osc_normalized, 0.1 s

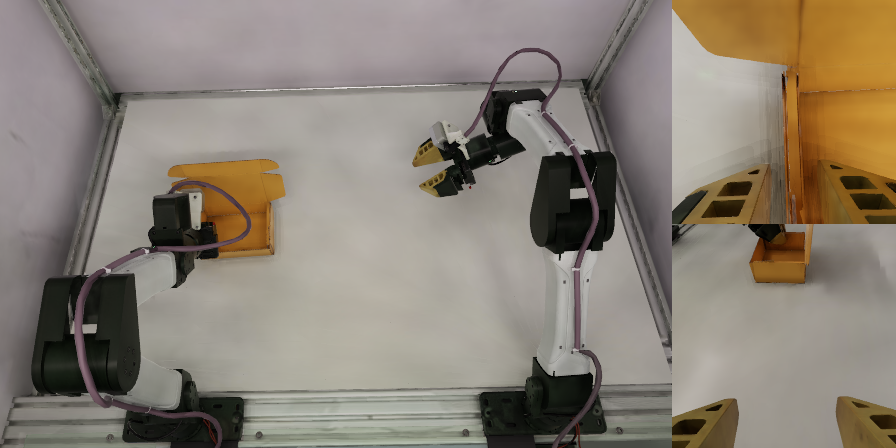R 418 -128 124, -13 91 -40, 99 14 -2, 49. L 349 314 34, 64 4 -77, 5 -100 -1, 22. Camera -141 21 943, 49 2 -87, -1 -100 -3

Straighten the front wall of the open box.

[0.000, 0.000, 0.000, 0.000, 0.000, 0.000, -0.07, -0.048, -0.003, 0.057, 0.001, -0.003, 0.000, 0.40]
